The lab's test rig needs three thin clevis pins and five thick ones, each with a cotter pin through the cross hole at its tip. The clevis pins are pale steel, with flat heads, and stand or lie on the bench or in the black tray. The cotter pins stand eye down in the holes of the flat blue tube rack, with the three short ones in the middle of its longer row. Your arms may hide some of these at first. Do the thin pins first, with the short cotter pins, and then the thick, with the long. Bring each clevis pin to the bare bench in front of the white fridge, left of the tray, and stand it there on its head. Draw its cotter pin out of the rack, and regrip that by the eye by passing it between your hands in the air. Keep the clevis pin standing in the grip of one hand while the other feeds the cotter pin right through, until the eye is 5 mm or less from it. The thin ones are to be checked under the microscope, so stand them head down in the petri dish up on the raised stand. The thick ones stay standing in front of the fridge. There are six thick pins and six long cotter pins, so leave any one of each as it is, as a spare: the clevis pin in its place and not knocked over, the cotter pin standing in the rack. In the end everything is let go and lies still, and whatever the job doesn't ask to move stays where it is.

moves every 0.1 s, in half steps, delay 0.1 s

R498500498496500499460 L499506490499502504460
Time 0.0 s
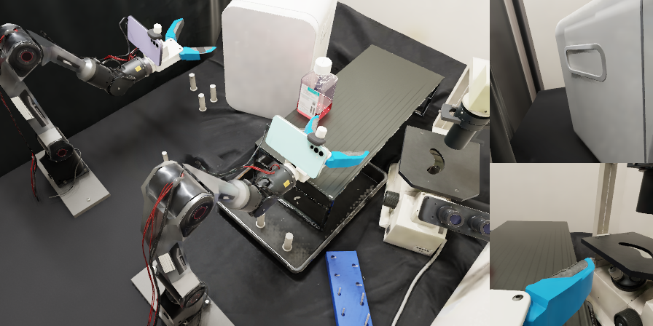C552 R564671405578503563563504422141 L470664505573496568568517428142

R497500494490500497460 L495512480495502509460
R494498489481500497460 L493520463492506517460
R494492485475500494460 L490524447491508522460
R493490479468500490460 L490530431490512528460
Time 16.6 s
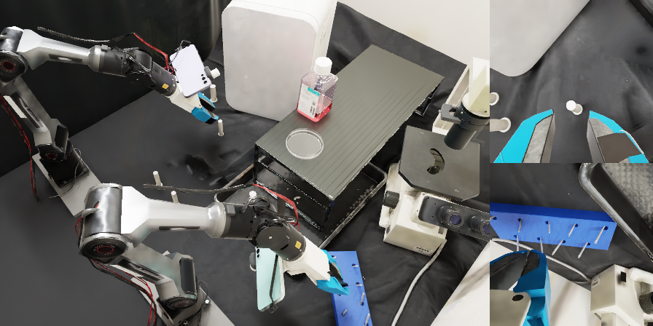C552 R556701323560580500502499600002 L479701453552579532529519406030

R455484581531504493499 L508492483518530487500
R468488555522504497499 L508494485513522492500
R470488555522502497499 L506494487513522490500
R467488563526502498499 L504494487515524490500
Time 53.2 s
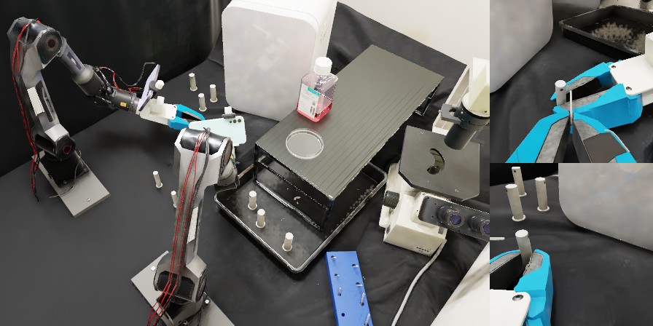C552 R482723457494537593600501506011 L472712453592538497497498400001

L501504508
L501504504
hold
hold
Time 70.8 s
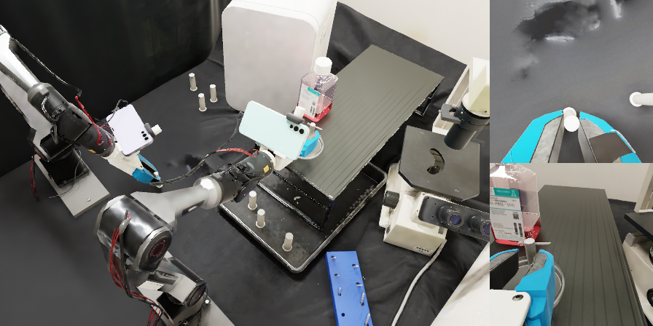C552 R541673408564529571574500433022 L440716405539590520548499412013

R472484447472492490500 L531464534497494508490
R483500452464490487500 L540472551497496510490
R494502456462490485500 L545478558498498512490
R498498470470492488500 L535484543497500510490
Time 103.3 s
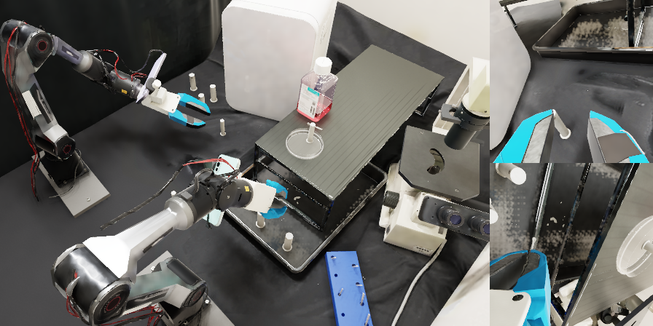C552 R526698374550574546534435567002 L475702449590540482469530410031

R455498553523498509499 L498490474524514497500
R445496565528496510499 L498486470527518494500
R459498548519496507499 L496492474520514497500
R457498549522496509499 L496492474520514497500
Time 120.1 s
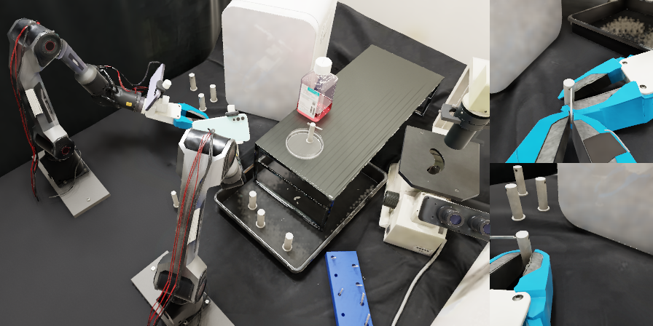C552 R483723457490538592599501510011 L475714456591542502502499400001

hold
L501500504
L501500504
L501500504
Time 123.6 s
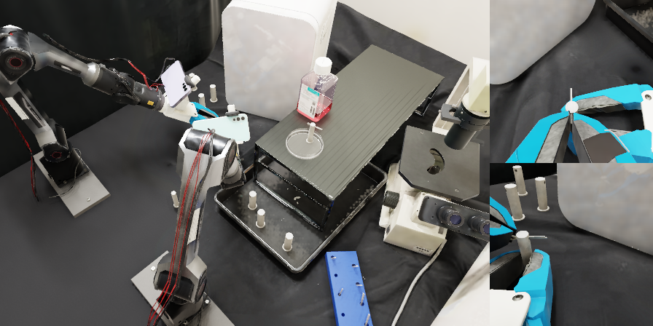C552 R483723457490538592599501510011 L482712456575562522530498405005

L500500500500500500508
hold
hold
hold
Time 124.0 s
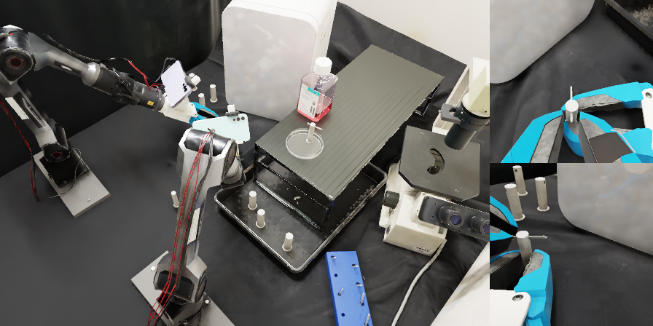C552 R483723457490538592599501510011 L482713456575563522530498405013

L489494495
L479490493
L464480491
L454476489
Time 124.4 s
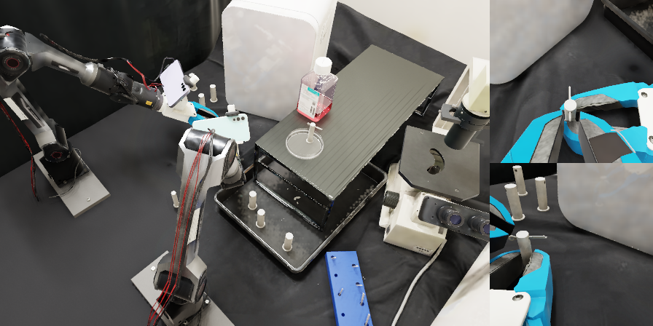C552 R483723457490538592599501510011 L480710455576562522529498404013

L454478492
L459482494
L471490498
L482498501
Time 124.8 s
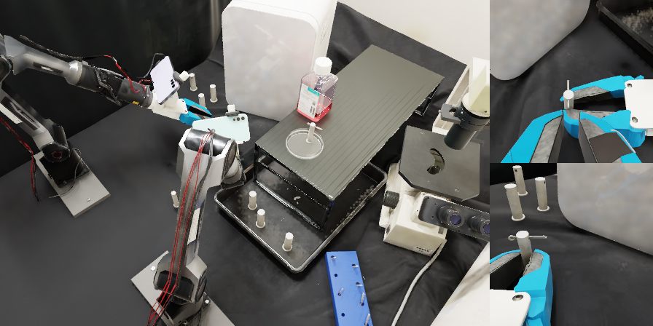C552 R483723457490538592599501510011 L475706453576561521528498404013

L486504504
L490504503
L491502505
L492502503
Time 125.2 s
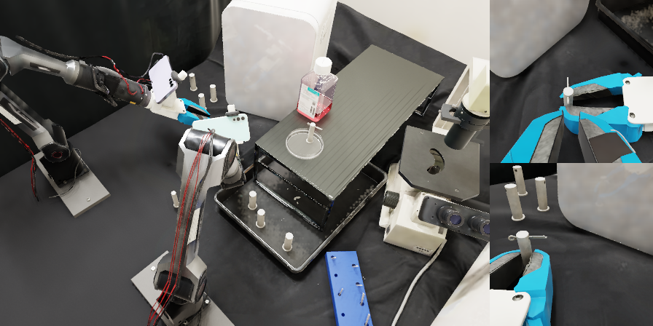C552 R483723457490538592599501510011 L475706453576562521528498404013

L492502503
L494504503
L496502503
hold
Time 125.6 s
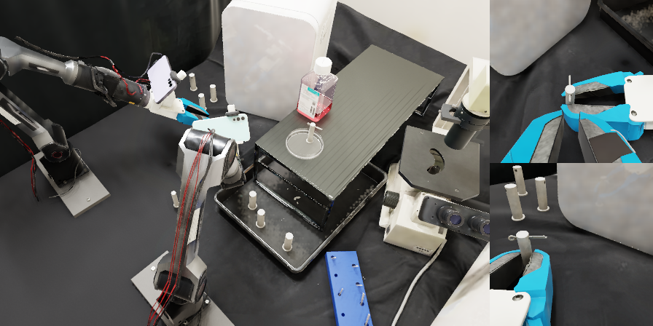C552 R483723457490538592599501510011 L474706453575562521529498404013

hold
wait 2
R500500500500500500514
R500500500500500500508
R500500500500500500505
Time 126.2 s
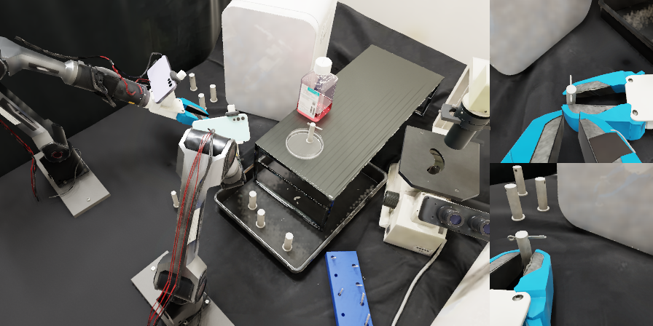C552 R483723457490538592599501510020 L474706453575562522529498404013

hold
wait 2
R500492500506500501500
R500482500510500501500
R500474498514500502500
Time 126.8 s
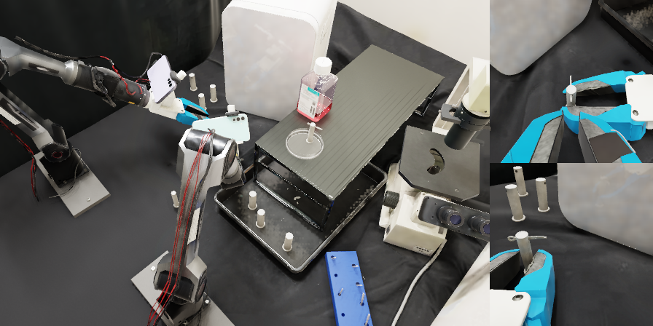C552 R482722457489537592599501511019 L474706453575562522529498404013

R502470500516500502500
R506478499512502502500
R508488501506502501500
R510494501
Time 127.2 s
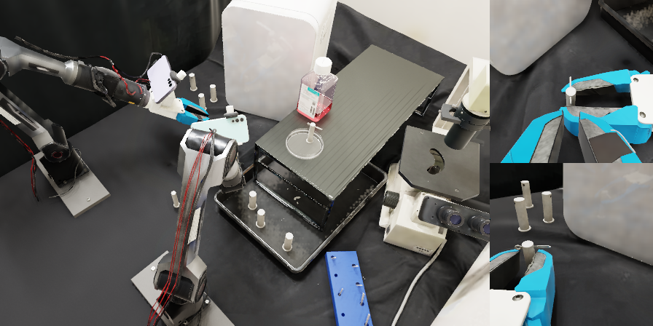C552 R481718457488531594599502512019 L474706453575562522529498404013

R510498501
R510498501
R508498501
R506498499
R504498499
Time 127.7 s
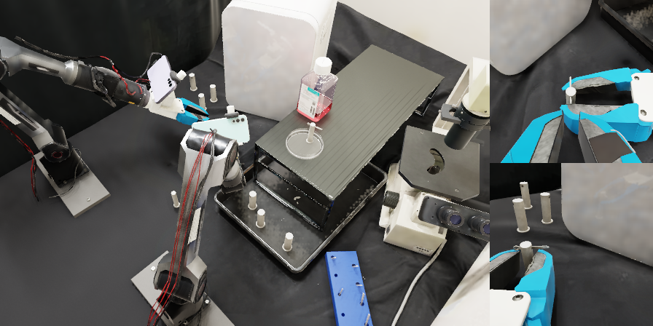C552 R482718457489531594599502512019 L474706453575562522529498404013

hold
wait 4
R500500500502500500481 L496500484500506500520
R500500500502500500481 L492498471502510500520
R500500500500500500489 L486496445504518497509
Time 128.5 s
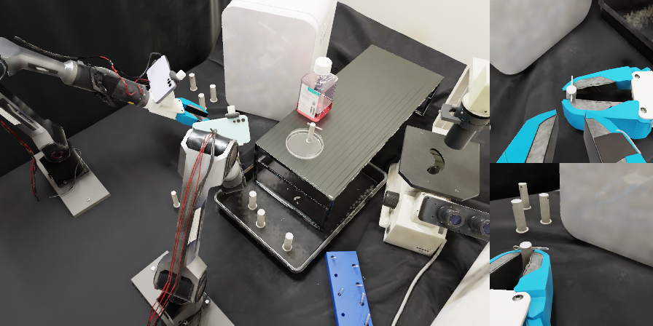C552 R482718457489530595599502511011 L473706453575562522528499404032

R500500500500500500489 L485494423503526493500
R500500500500500500489 L487492407505532491500
L487488397505536491500
L490486404505534491500
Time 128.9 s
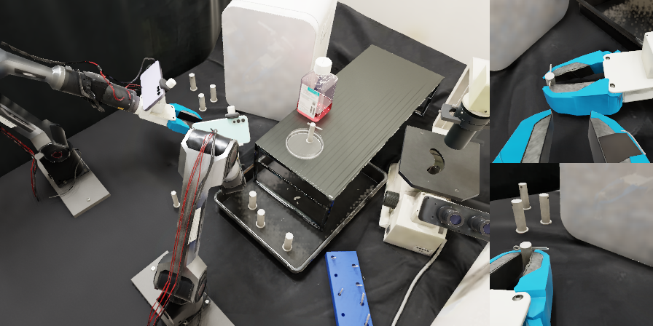C552 R482718457489530595599502511011 L469706442579560514516502401032

L488488405507534491500
L486490401507536491500
L484490403507536491500
R502490500500504500490 L484488401505536489500
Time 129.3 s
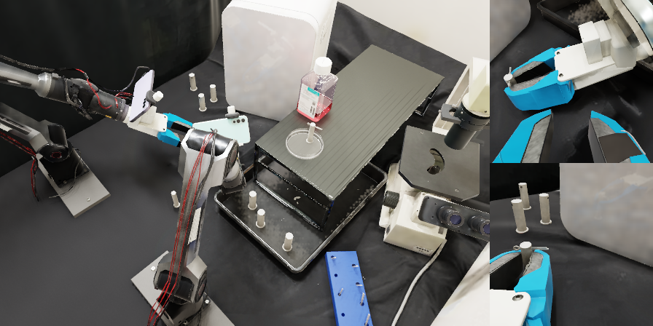C552 R482718457489530595599502511011 L466704429583556502500505400032

R502480500500506500490 L483488397506538489500
R502474498500508500490 L483490399506536489500
R505456493500512500490 L481492400506538489500
R509440491502514500490 L479492400506538489500
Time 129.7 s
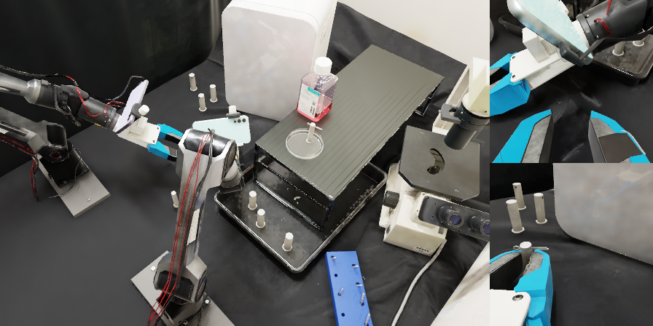C552 R484716456494531595600502506011 L463704415585552489482509402032

R513438490502514500490 L482490406505536489500
R524432482502518500490 L483492410503534492500
R530428473500520500490 L483494412501534494500
R534430469500522500490 L484496417501532494500
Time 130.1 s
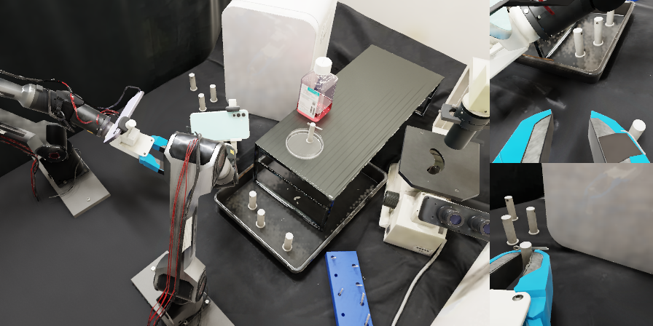C552 R488706453504531595600502495011 L460704402583550476466513407032

R538430466502522500490 L485500425499530496500
R541432464502522498490 L486504433500526498500
R545434461500522498490 L487506437498524500500
R530452473500514500490 L489506453498518500500
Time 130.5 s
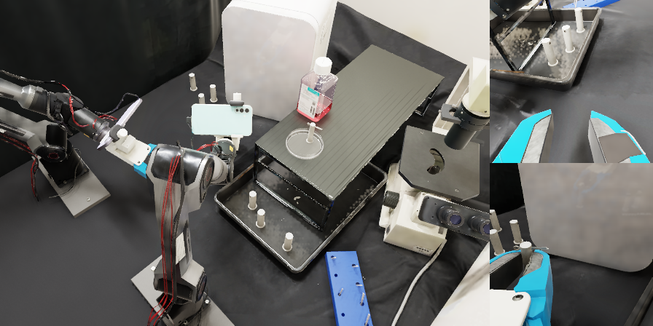C552 R495696447517531594598501482011 L458703393581548466454515413032

R530452471500514500490 L493510465496514503500
R535450465500516500490 L494514471495510505500
R548442457500520500490 L496516470495510507500
R538454470502514500490 L497508476495508505500
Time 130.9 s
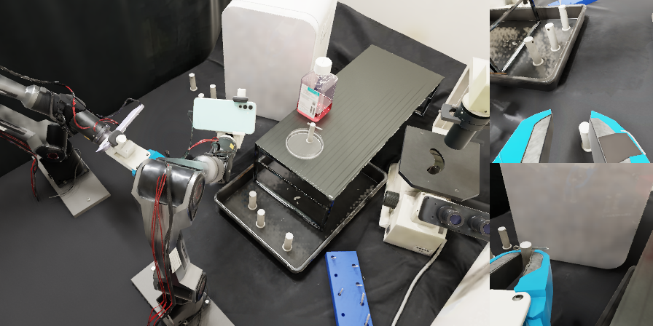C552 R501688442525532592596502474011 L457706390578551462450513415032

R540454468502514500490 L499502480496506503500
R543452463502516498490 L502496484496506501500
R550444454502518498490 L502494486
R538456468502514498490 L504492487
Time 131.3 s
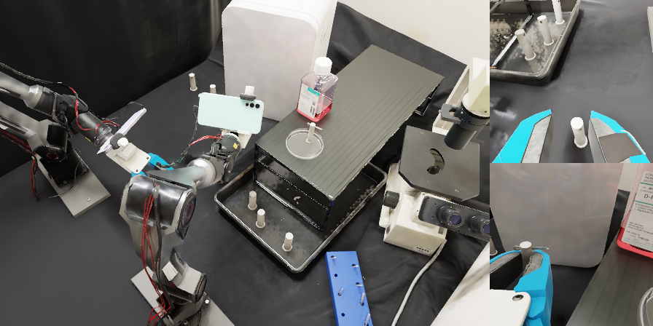C552 R507683437532532589594501466011 L456708389576552461448512415032

R540456466502514500490 L504490487
R545452463500516500490 L505492491
R554442456502520500490 L503494493
R540448470504514497490
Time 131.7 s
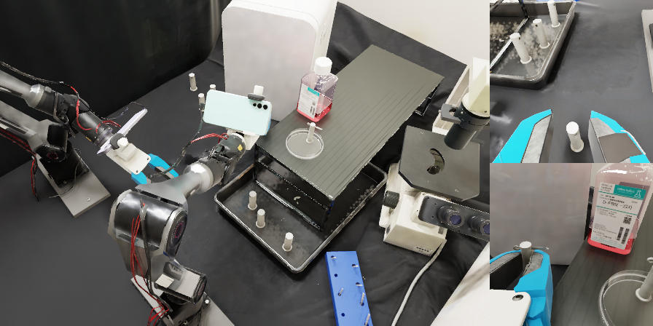C552 R515677429541533585590501456011 L456707387575552458446511416032

R542446470504514497490
R547446465504516497490
R556440455503518495490
R542448468504514497490
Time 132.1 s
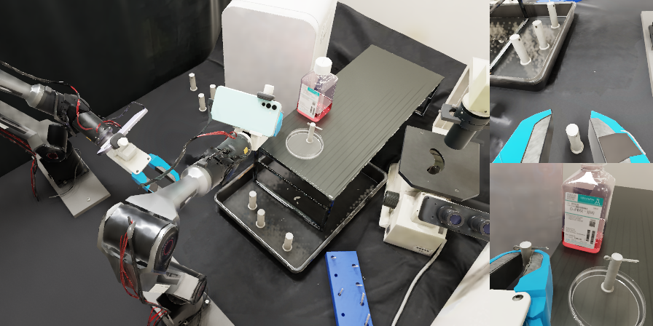C552 R523672423549533581585502447011 L457707387575551458446511416032

R546458467504514497490
R547464463504514497490
R551468460504514497490
R535468475504510497490
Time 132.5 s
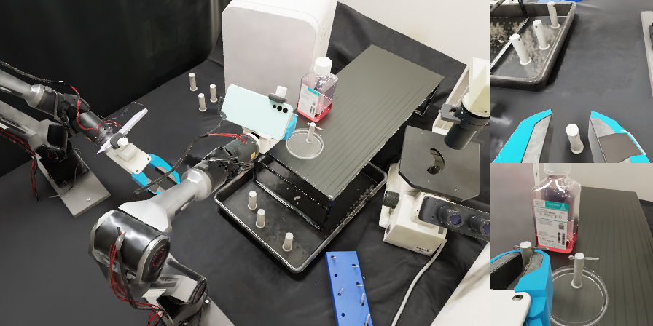C552 R531669416556533576580501440011 L457707387575551458446510416032

R527474480504508497490
R526478482503506495490
R525478480504506497490
R524480482504504497490
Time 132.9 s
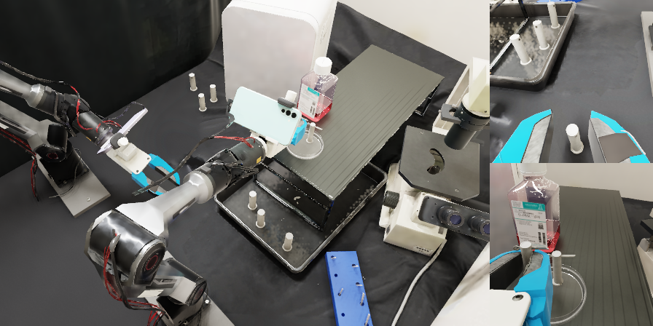C552 R536668412560532573577501436011 L457707387575551458446510416032

R516484488504504497490
R511488490
R509492491
R511494490504502497490
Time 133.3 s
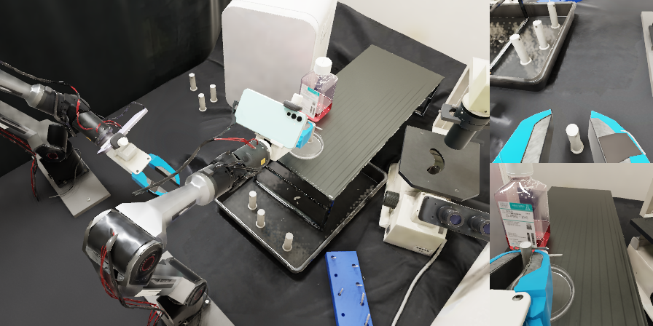C552 R539669410562533572575502434011 L457707387575551458446510416032

R513492492
R511488494503502495490
R506486499
R504486501
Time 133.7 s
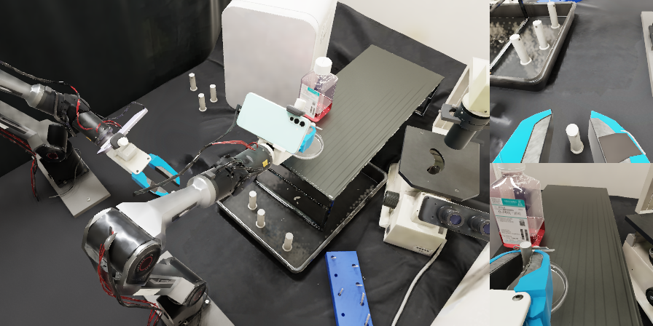C552 R540670408563532571575502433011 L457707387575551458446510416032

R502486502
R500486502
R502486502
R500488502
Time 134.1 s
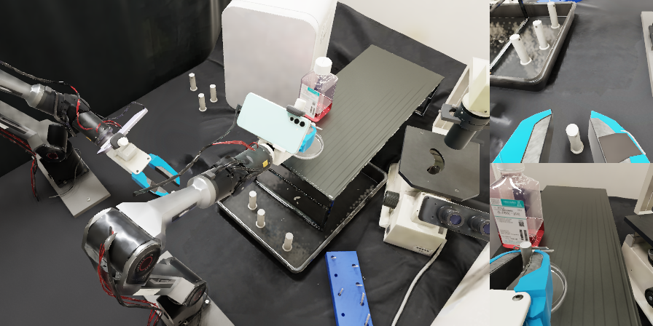C552 R541669408563532571574502433011 L457707387575551458446510416032

R500490502
R500490502
R500494502
R500494502
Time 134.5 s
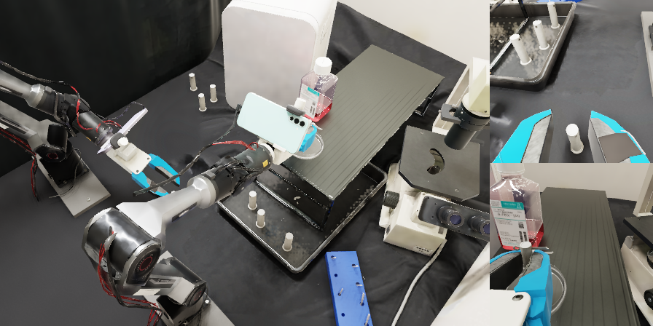C552 R541669408563531571574501433011 L457707387575551458446510416032

R500494502
R500494502
R500494502
R500496502
R500496500
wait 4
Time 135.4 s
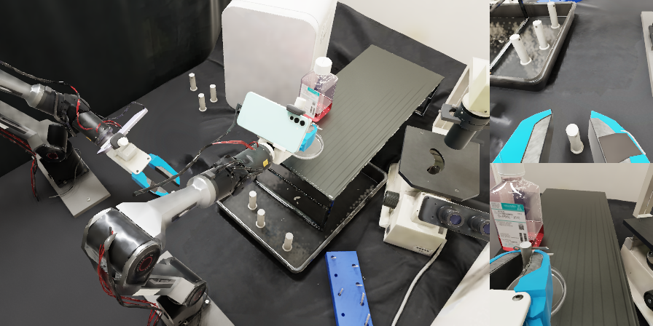C552 R541668408563531571574501433011 L457707387575551458446510416032

hold
R500512500 L500514500501500504500
R498526500 L500524500499500508500
R498532500 L500534502498498512500
R498540500 L502536502498498514500
R498544500 L502534502498500512500
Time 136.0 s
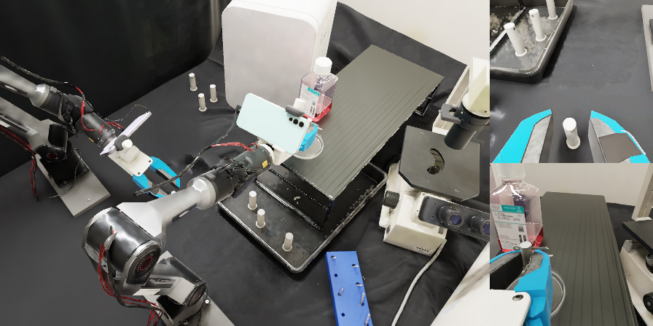C552 R541669408564528571574501433011 L456712386571555457446505416032

R498538500 L503526506499500510500
R498534500 L501520506499498508500
R498534500 L503516504499500506500
R498534500 L500518502499500506500
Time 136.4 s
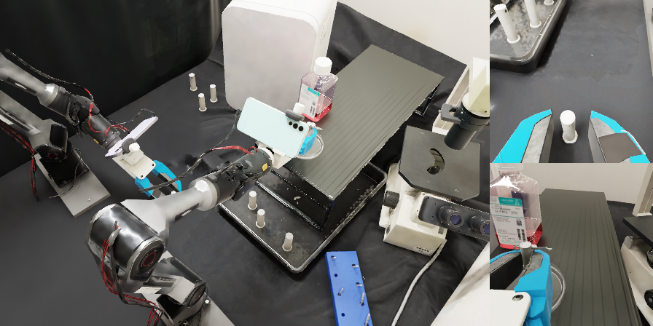C552 R541671409564528571574501433011 L456716387568559457446501416032

R498534498 L500516502499500506500
R498534498 L500508500
R498534498
R498530498
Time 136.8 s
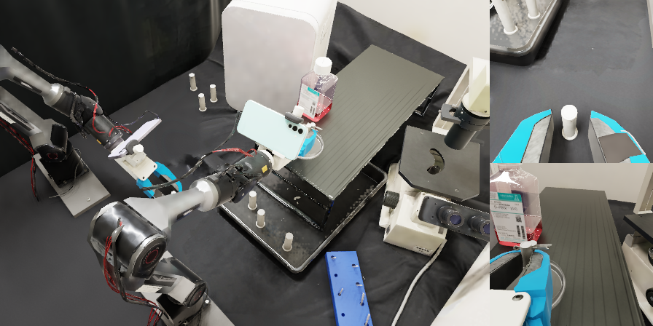C552 R541673409564528571574501433011 L456718387567561457446499416032

R498526498
R498524498
R498524498
R496524499
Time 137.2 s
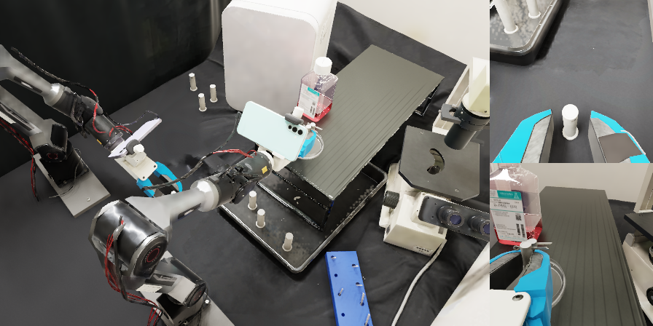C552 R541674409564529571574501433011 L456718387567561457446499416032

R498520498
R498512498
R500506500
hold
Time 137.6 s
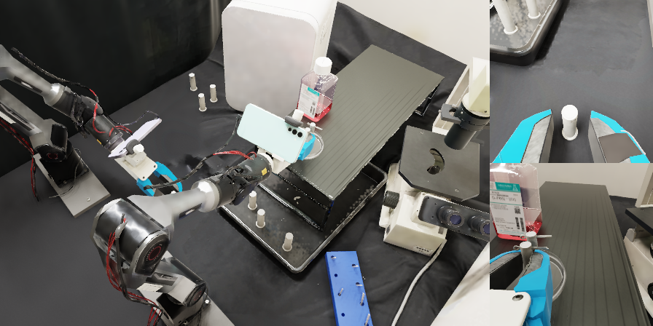C552 R541676408564530571574501433011 L456718387567561457446499416032

hold
hold
hold
R500502500500500502514 L500500500500500500467
R500502500500500502513 L500500500500500500467
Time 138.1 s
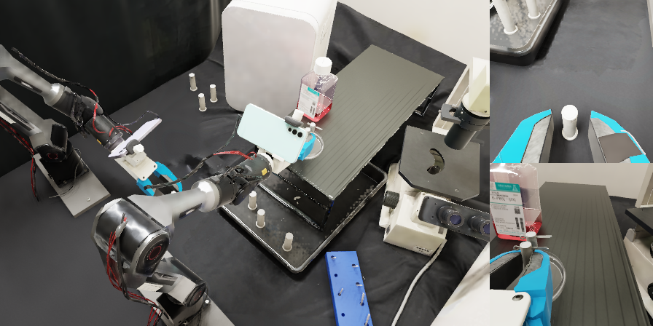C552 R541676408564530571574501433013 L456718387567561457446499416018

R500502500500500502510 L500500500500500500483
L500500500500500500488
L500500500500500500488
L500500498500500500489
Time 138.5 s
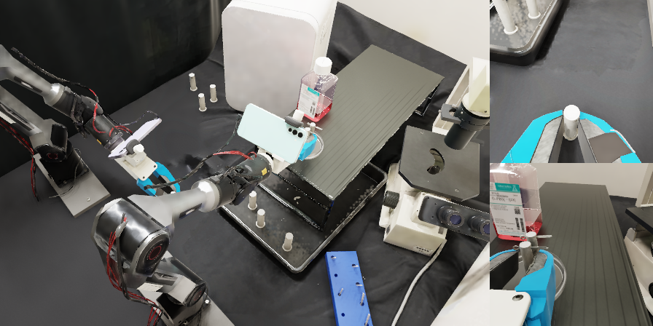C552 R541676409564530571574502433022 L456718387567561457446499416012

R490496489
R481488479498500498500
R469480464 L501494504
R463470455 L503488506
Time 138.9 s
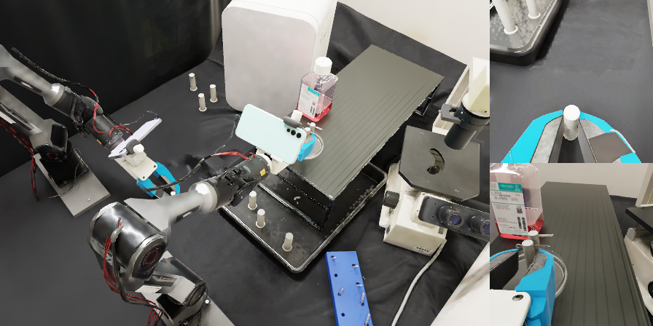C552 R539675406564530571574501433022 L456718387567561456446499416012

R468474450490498497500 L509478521500492500490
R474480449479494495500 L516468538500486498490
R481494454469490492500 L527468563500480498490
R492496459466488491500 L534474580502476500490
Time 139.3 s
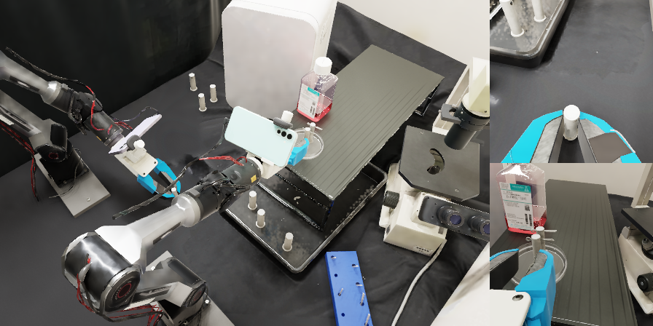C552 R534672398562535570576495435022 L458715391568561460450499414012

R497494468470488490500 L531478572500478500490
R498496472472488490500 L531480572500480498490
R499496476473486492500 L533486576500480498490
R499496476473486494500 L535488576500480500490
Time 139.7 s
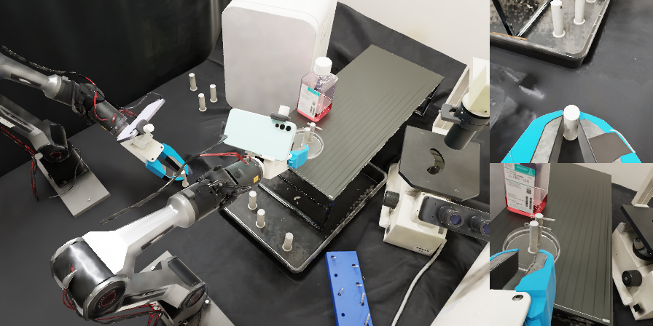C552 R534673393559545567580480443022 L463712404573561469461499408012

R497496476471484494500 L536490578500482500490
R497500476471484494500 L536492580500482500490
R497502478471484496500 L531494576500484500490
R499508476469482494500 L531494574500486498490
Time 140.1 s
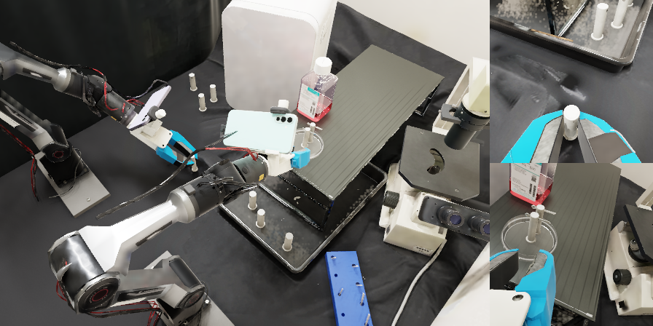C552 R534672389555553564583470453022 L469711418575561477471500404012

R500512472465480495500 L533494576500486498490
R501510476469482496500 L529494560500490498490
R500512474467480497500 L530494564501490496490
R503514467463478495500 L532494570501490496490
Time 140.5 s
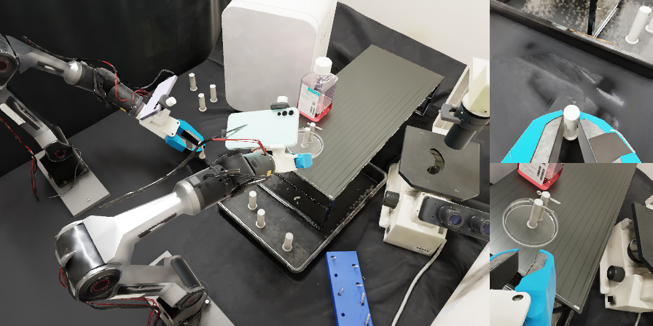C552 R534673385550562560586461467022 L473712429577562482477499403012

R502512473471482496500 L526494553501492496490
R502514469469480494500 L528492555501492496490
R505516465465478495500 L529494560501492496490
R508518456459474494500 L532496568501490496490
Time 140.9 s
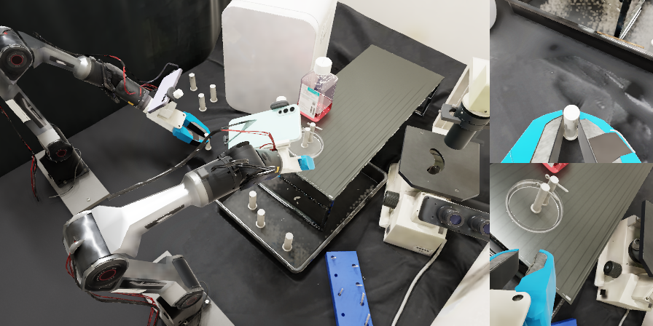C552 R536675380546571553588455484022 L477713438578561485481500402012

R509522450454474492500 L532496568501490496490
R510524446454472492500 L529498560501492496490
R512526446454472492500 L526500555501494496490
R514526443454472492500 L523502545
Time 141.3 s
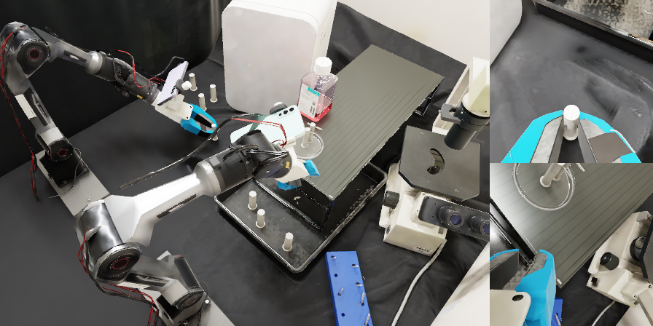C552 R538678372542581541587451508022 L481714449579561490486501401012

R516526441454474492500 L520504540500496498490
R515526439454474492500 L516504530
R517526439454474492500 L516506524
R519528439452472493500 L511506517498498498490
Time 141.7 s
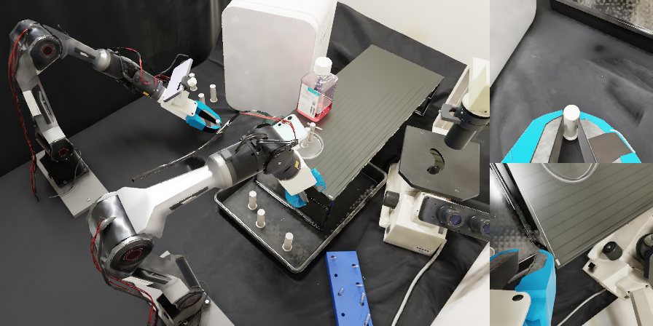C552 R542682363541587527582452531022 L483717454579561490487501401012

R519528437452472493500 L510504511
R521526436452472493500 L507498505
R523526434452472493500 L507492503
R523528434453472495500 L505492503
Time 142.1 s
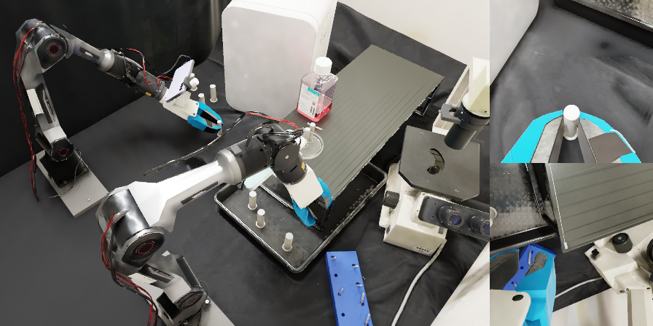C552 R546686354543590511574458553022 L484718455579561490488500401012

R521532432451472497500 L505492503
R517536433451472499500 L505492503
R517538433450474501500 L505492503
R517538433452474503500 L504492501
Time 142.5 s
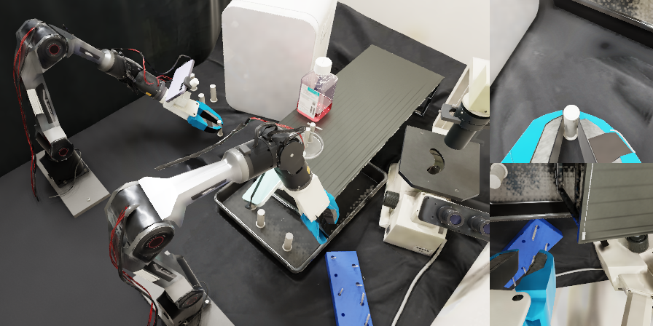C552 R551690344545589495564472572022 L484718455579561490488500401012

R517538435450474505500 L502494502
R517538437451474507500 L502494500
R519538439453474509500 L502496500
R516538443455476513500
